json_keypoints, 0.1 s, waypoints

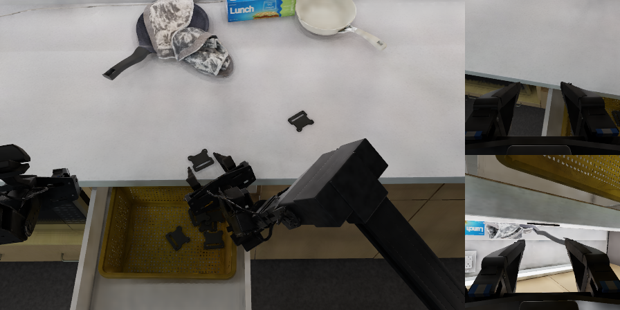R 433 89 31, 79 41 -45, -50 86 -9, 60. L 369 388 113, 78 12 -62, 16 -99 0, 59. Camera -15 15 845, 50 1 -87, -1 -100 -2
{"right": {"points": [338.2, 40.1, 85.8, 453.0, 55.0, 35.0, 413.3, 123.5, 27.7]}, "left": {"points": [275.3, 372.7, 187.4, 375.0, 348.8, 113.6, 362.3, 426.4, 113.3]}}

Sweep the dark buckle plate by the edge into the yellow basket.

{"right": {"points": [340.6, 41.3, 117.0, 454.2, 54.6, 62.8, 410.4, 121.4, 48.0]}, "left": {"points": [275.6, 373.0, 187.1, 375.0, 347.9, 113.2, 363.2, 426.2, 113.1]}}
